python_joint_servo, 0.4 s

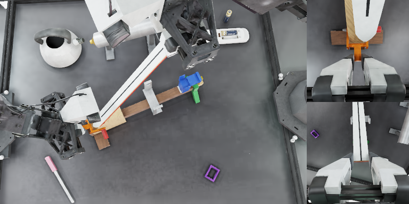R joints -8 22 -55 3 118 -25, 43 -40 374, -4 12 -99, 94 33 0, 26. L joints -12 -11 46 11 43 -39, -32 173 87, 9 -24 -97, -94 -34 0, 11. Camera -164 -5 782, 26 -2 -97, -7 -100 0
right.servo_j([-0.147, 0.392, -0.964, 0.055, 2.061, -0.433])
right.gripper.move(0.026)
left.servo_j([-0.208, -0.183, 0.803, 0.197, 0.744, -0.680])
left.gripper.move(0.011)

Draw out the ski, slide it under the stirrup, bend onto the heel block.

right.servo_j([-0.158, 0.349, -0.845, 0.050, 2.002, -0.439])
right.gripper.move(0.000)
left.gripper.move(0.000)
